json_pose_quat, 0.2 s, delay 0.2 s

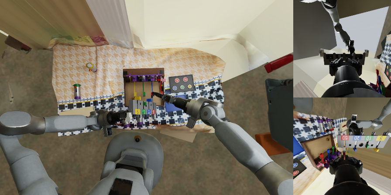R 478 -59 262, 22 88 -43, -10 46 88, 7. L 376 -19 319, 33 -83 46, 9 -46 -88, 13. Camera 364 -40 1082, 10 2 -99, 18 -98 0
{"right": {"position": [0.478, -0.059, 0.262], "rotation": [0.122, 0.013, 0.845, 0.520], "gripper": 0.007}, "left": {"position": [0.376, -0.019, 0.319], "rotation": [0.126, -0.118, 0.506, -0.845], "gripper": 0.013}}

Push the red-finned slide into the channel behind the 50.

{"right": {"position": [0.473, -0.059, 0.263], "rotation": [0.122, 0.013, 0.845, 0.521], "gripper": 0.000}, "left": {"gripper": 0.000}}
